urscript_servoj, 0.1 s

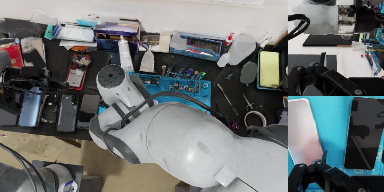R joints 80 11 -26 -141 10 150 49, 293 78 70, -1 0 -100, 5 100 0, 87. L joints -12 -1 50 -153 -60 76 67, 319 245 265, 9 -100 0, 0 0 -100, 87. Camera 81 -28 961, 30 3 -95, 11 -99 0
servoj([1.3942, 0.1891, -0.4572, -2.4561, 0.1811, 2.6123, 0.8547]) # right
rq_move(1) # right
servoj([-0.2076, -0.0113, 0.8722, -2.6744, -1.0424, 1.3249, 1.1751]) # left
rq_move(1) # left

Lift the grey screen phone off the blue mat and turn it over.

servoj([1.3830, -0.0382, -0.5211, -2.6344, -0.0259, 2.5924, 0.8581]) # right
rq_move(0) # left
